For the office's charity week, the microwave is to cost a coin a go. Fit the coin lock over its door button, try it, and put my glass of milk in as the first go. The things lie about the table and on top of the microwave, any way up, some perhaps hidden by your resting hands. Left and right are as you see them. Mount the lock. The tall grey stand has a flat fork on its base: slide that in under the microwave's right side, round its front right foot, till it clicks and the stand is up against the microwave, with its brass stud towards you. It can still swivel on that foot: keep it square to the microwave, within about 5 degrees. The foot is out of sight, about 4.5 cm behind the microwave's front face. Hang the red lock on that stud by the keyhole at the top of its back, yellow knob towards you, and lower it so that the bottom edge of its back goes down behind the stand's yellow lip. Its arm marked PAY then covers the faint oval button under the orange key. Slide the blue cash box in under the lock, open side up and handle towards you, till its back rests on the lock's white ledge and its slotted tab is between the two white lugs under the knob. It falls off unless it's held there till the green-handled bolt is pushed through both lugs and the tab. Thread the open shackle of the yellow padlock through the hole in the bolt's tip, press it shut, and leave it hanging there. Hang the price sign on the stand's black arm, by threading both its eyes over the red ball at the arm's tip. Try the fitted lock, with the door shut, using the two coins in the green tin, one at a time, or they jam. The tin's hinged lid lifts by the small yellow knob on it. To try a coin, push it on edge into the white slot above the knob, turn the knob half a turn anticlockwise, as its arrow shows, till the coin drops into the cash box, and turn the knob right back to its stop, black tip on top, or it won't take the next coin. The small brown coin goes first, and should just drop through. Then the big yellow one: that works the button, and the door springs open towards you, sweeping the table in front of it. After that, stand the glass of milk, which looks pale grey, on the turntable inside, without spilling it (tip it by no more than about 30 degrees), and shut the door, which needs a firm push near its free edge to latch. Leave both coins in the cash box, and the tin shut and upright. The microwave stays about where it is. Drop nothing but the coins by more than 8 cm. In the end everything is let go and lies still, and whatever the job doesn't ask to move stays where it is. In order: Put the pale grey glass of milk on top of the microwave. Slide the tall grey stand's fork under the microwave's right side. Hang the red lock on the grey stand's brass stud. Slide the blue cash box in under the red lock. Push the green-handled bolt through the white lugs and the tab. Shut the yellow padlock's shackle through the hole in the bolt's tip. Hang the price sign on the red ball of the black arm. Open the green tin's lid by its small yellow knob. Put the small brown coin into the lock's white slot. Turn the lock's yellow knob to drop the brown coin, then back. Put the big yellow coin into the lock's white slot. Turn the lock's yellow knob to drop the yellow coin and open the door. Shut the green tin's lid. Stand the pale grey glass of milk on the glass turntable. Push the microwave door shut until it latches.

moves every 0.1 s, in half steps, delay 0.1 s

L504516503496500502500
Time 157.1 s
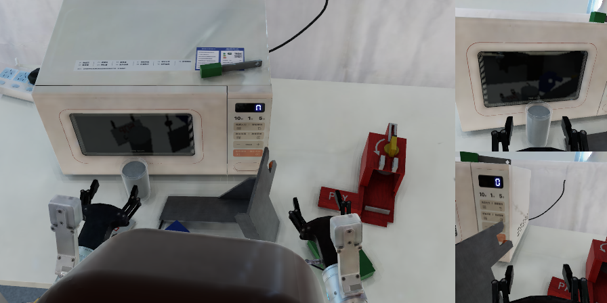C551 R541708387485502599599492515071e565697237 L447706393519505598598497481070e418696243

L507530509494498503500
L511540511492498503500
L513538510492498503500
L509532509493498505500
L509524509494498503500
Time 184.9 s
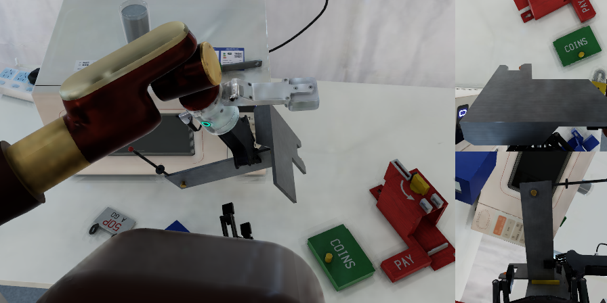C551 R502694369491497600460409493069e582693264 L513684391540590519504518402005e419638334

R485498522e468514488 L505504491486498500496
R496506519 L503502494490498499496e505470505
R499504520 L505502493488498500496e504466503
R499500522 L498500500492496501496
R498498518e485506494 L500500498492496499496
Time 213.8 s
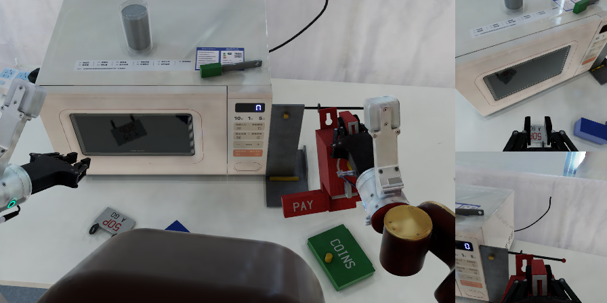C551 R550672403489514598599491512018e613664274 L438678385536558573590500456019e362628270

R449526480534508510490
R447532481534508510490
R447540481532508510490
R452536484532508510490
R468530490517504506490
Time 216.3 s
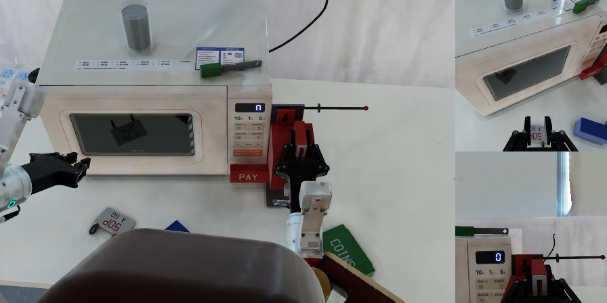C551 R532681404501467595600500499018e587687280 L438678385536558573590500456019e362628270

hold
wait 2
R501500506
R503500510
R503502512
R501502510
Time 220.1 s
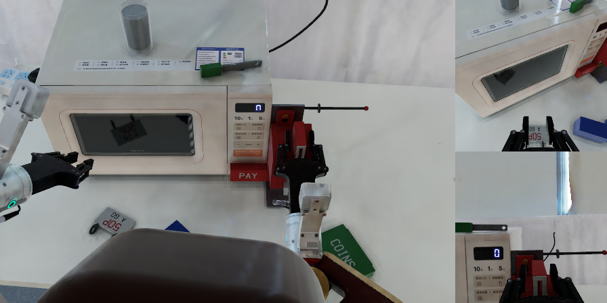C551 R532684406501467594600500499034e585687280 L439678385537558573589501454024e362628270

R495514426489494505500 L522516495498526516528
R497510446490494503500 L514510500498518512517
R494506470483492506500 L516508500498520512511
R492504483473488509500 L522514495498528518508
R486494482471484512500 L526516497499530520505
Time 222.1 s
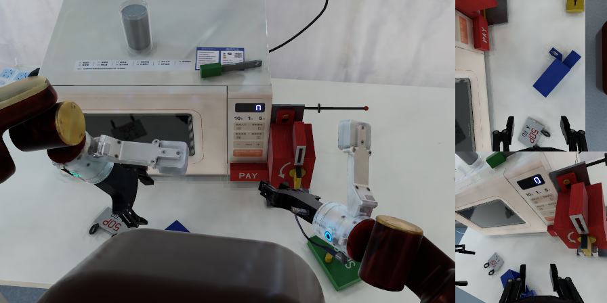C551 R518689379452549573584550522034e610670272 L464698377536592518491523403067e378627309

R493490495473488509500 L523522493497530521500
R493492495473486511500 L526520495497532521500
R494492497473486511500 L524520497497532521500
R496492497471488510500 L522520497499532520500
R496492499477490507500 L522520495499530520500
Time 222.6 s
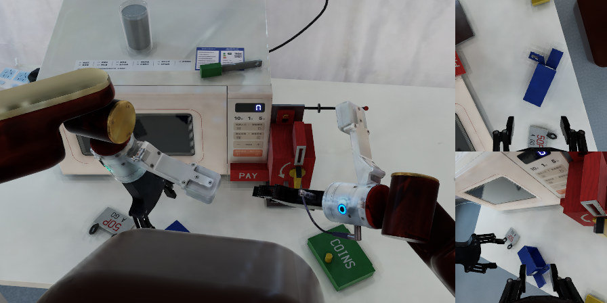C551 R515688374436561548574565516034e608668279 L471703374521598506458515411067e391622322

R496494501485492506500 L522520495498528518500e559468533
R498498500490496503500 L514512498500518512500e543466521
R502502504 L506508501499514510500
L510510499497516510500
L512512497498516512500
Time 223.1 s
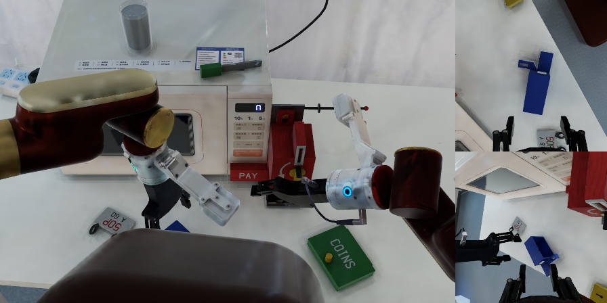C551 R514687374432563538571569513034e607666284 L476707373510600502439507421067e402617328

L508510499499514510500e540470513
L508510499499512508500e539464509
L506506501501512510500
L506508499499512508500
L504504499499508506500
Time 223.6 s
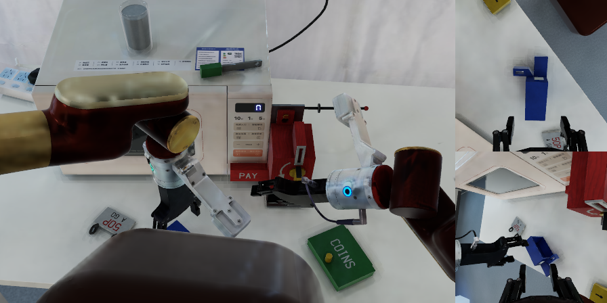C551 R514687374432563538571569513034e607666284 L478709372502600500431502428067e411612331

Re494508499 L499502504e512488500
Re494508499 L498502502e506488499
hold
hold
hold
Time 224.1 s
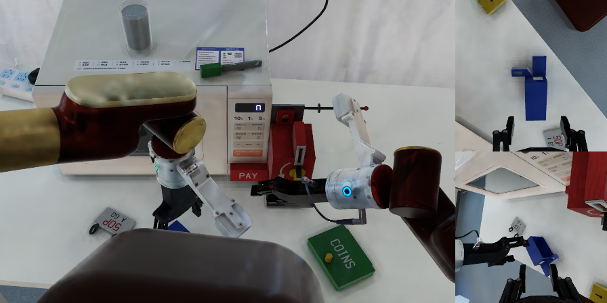C551 R514687374432563538571569513034e607667284 L479710372499600500428499431067e414611332

hold
hold
L500524500
L500544500
L496540497
L496532499
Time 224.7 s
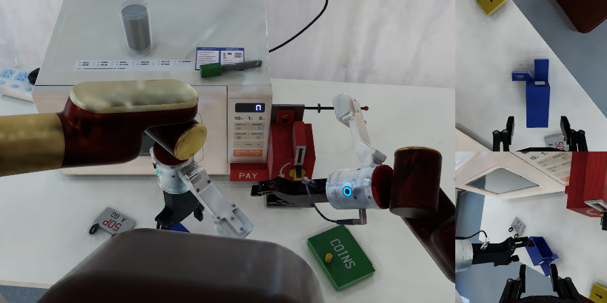C551 R514687374432563538571569513034e607667284 L479714372500600499428500430067e415613332

L498530502e512496502
L496532499e514494502
L494522501
L496514502
L500516498
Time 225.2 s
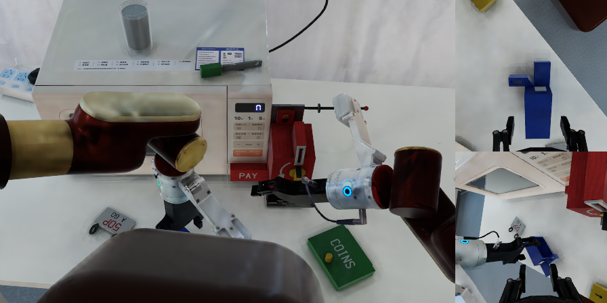C551 R514687374432563538571569513034e607667284 L479721372500600500428500431067e417614333

L500518498
L498518498
L498518500
L498514500e506498501
L498508500500500500460e506494501
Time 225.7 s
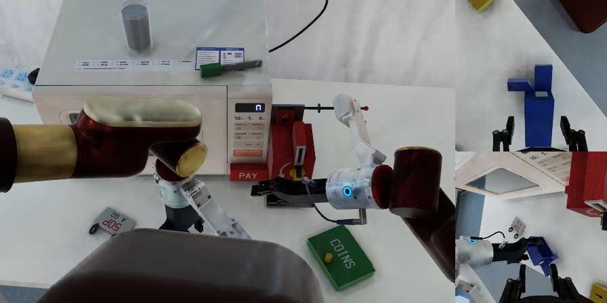C551 R514687374432563538571569513034e607667284 L479724372500600499428500430067e418615334

L498502500500500500460
L498500502502500500460
L500500500500500500462
L498502498500500500462
L498502498500500500462
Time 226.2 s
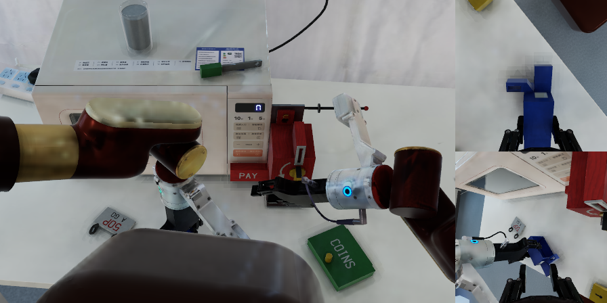C551 R514687374432563538571569513034e606668284 L479725372500600500428500430039e418614334

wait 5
R482502502 L498476498
R465506507 L498452498
R440508508 L504438518504500487490
R431510509 L509442527507500475490
R434508506 L506454533506500469490
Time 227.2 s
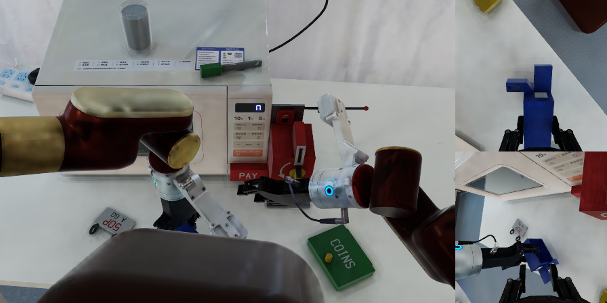C551 R506689376433563538572569512034e602670287 L478717373505600501428505431039e414611332

R446506507 L510464533508502465490
R472502504e473516511 L508468533508502465490
R490500499e484514502 L504470532508502467490
L505470536508502467490
L503470536508502465490
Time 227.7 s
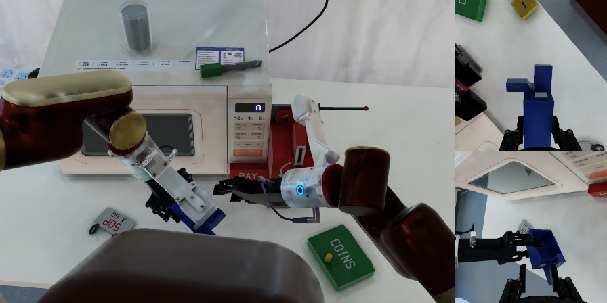C551 R498691376432563538571569513034e595674291 L480709381535593506432530434039e399613326

L503470538508502465490
L501474536508500469490
L499482526506500481490
L499484520504500485490
L503482522506500483490
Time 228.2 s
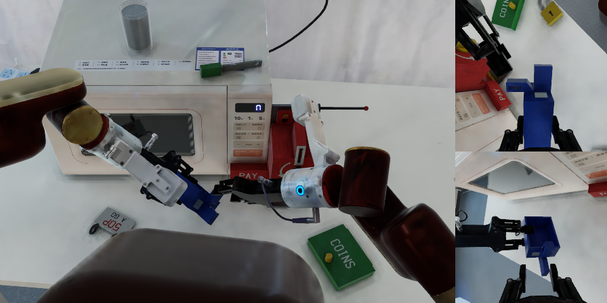C551 R498691376432563538571569513034e595674291 L481703387557581510441550437039e391618321

Re490510499 L499484522504500483490
Re490510497 L498488518504500485490
L500488516503498492490
L500490514503500492490
L502486516505502489490
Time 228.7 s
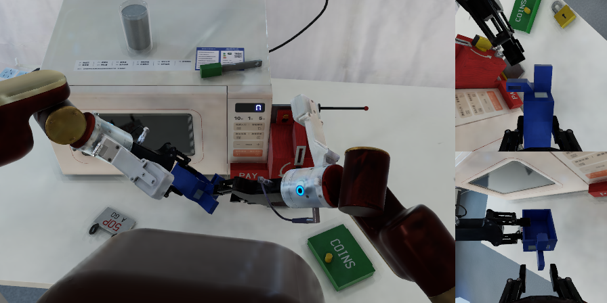C551 R498690376432563538571569513034e594675291 L481701390566574512446557438039e389621320

L500488518504500487490
L498490514503498492490e494516497
L497494508
L499496506
L499496504
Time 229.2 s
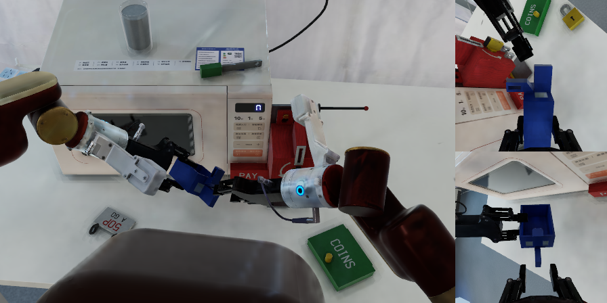C551 R498690376432563538571569513034e594675291 L482699392571569513451562439039e388623320

L499496504
L499496504
L499496504
L501496504
L501498504
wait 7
R491508505
R481518510
R473522511
R475520509500498502500
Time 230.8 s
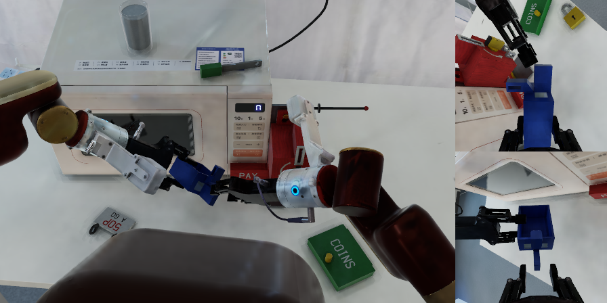C551 R496693378432563538571569513034e592676292 L482699393571569513451563440039e389623320

R483512506
R486510504
R484510504
R484510504
R490504503
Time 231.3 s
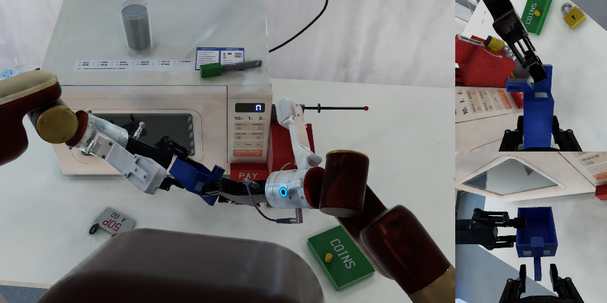C551 R492696380432563538571569513034e589677293 L482699393571569513451563440039e389623320

R492504503
R491506505
R487508506
R489506505
R492500503500500500466
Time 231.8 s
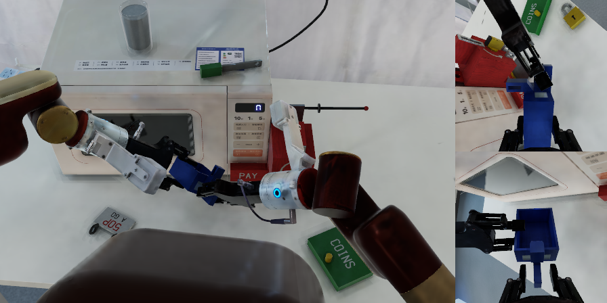C551 R490698381432563538571569513034e587678294 L482699393571569513451563440039e389623320

R496498501502500500466
R498498500502500500477
R498498500500500502491
R498498498500500502491
R498498498500500500491
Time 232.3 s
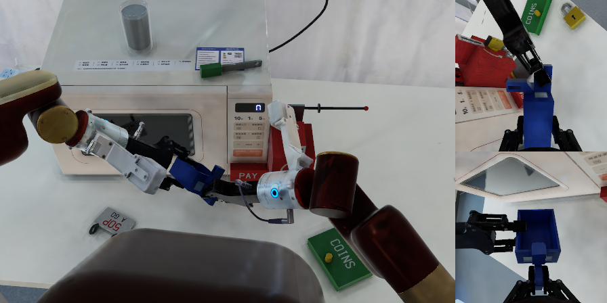C551 R490699381432563538571569514010e587678294 L482699393571569513451563440039e389623320

R500498498
R500498500
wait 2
L500500500500500500516
L500500500500500500516
L500500500500500500514
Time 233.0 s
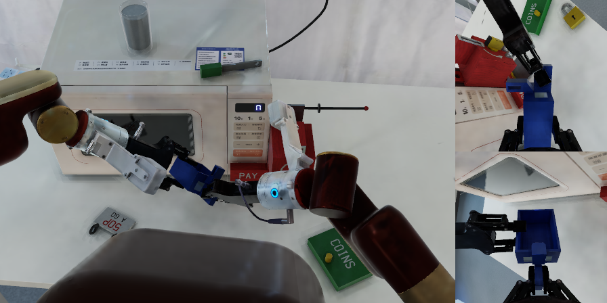C551 R490698381432563538571569514010e587678294 L482699393571569513450563440045e388623320

hold
hold
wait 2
L479482497
L461462493
R510508485505502495491 L460442505493494495495
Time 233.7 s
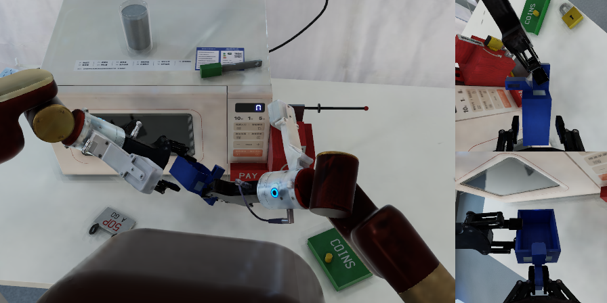C551 R490698381432563538571569514010e587678293 L479697393571569513450562440053e388623319

R522518469509506489491 L475432513487490490495
R518522467507506489491 L482446518491492491500
R523524461510506487491 L491454525489490491493
R534530451514510482491 L500454528482486488493
R531532446512508484491 L502456530484486488495
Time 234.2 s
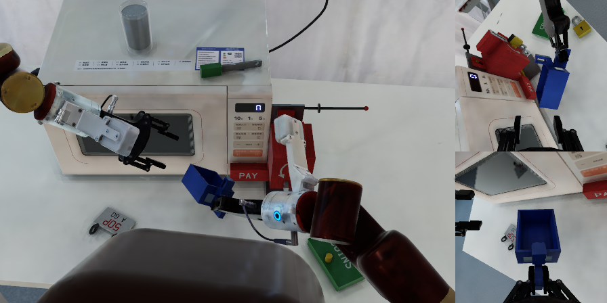C551 R496702375441565548579560515010e592680286 L474683396575565512460558429045e385620317

R534534447514508482491 L500458530482486488500
R544538452517512478491 L502454534478484487500
R529532458510508485491 L502466528485488490500e511512511
R532536464510510483491 L500470530484486488500e511516511
R549538472519514475491 L503466536478482483500
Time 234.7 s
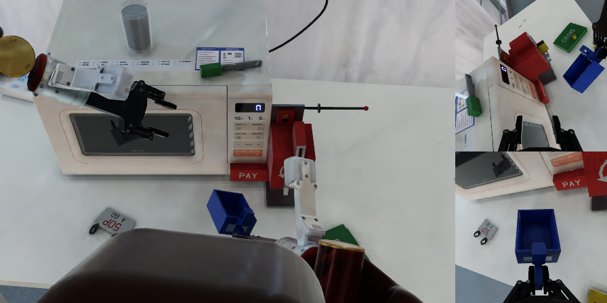C551 R505709366458566562589543514010e599681274 L474673404580558512476550417043e389621320

R529532472510506485491 L501476526485488490500
R530534480508508485491 L501482526485488490500
R550534496519514477491 L502474534476482485500
R554548495519514473491 L501478542474480483500
R555552503519514471491 L501482542475480481500
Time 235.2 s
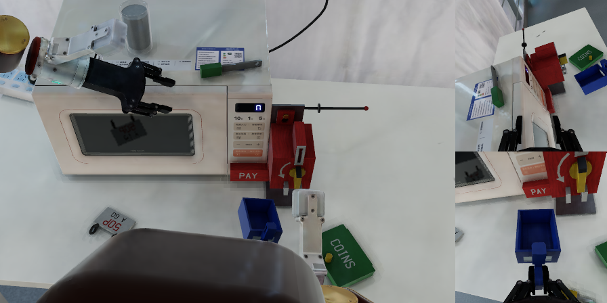C551 R517716364478561576597523509010e601681266 L475665412586550514495535406042e393623323

R535534504510510485491e492510483 L501494524484488488500
R530532510508508487491e488512487 L501498522485488490500
R544530529516512480491 L504496532478484487500
R535530520510510485491 L501500524485488490500
R518520532505506491491 L501502526484488488500
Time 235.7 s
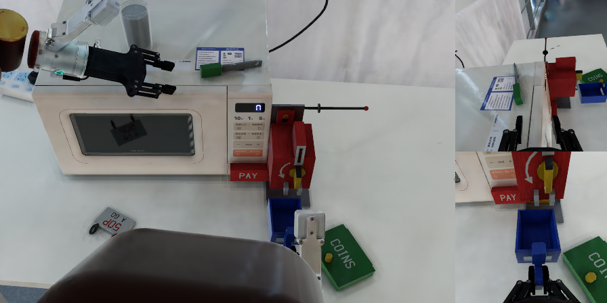C551 R528724368496552585600505502010e600683264 L476663420589542518511519402042e398626327

R517508552505504493491 L502502534478482483500
R511502541505502495491 L503506522485488490500
R507494539 L500506516489492493500
R499494542 L502500516491494493500
R502490546 L502504512491494493500
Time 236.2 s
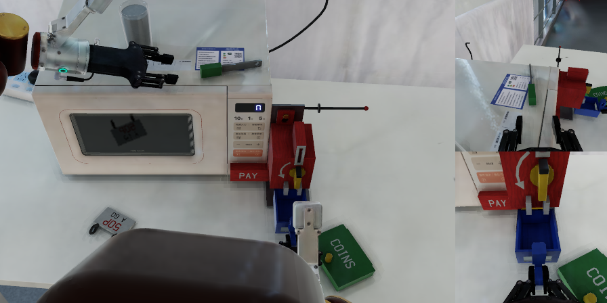C551 R531727377500550587600500500010e597684267 L476664426590537522522505403042e402628329

R502492530 L499502508493496495500
R501494524e487508506 L501500504
R501496522e487508506
R501498520
R500498518
